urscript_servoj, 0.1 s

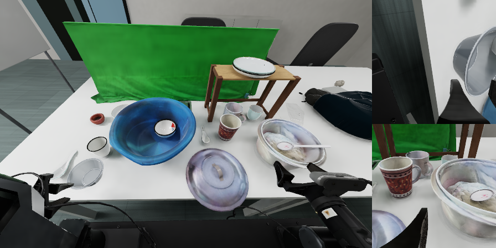R joints -2 0 2 -7 18 5, 178 -315 152, 96 -7 -27, -6 -100 2, 100. L joints 90 67 -21 -40 62 33, 124 412 78, 56 -8 -82, 81 -13 57, 38. Camera 6 43 527, 68 -3 -73, -1 -100 3
servoj([-0.0381, 0.0049, 0.0330, -0.1186, 0.3167, 0.0873]) # right
rq_move(0) # right
servoj([1.5725, 1.1635, -0.3685, -0.7031, 1.0738, 0.5821]) # left
rq_move(159) # left

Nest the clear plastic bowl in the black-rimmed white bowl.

servoj([1.4610, 1.2238, -0.3293, -0.7843, 0.9530, 0.5925]) # left
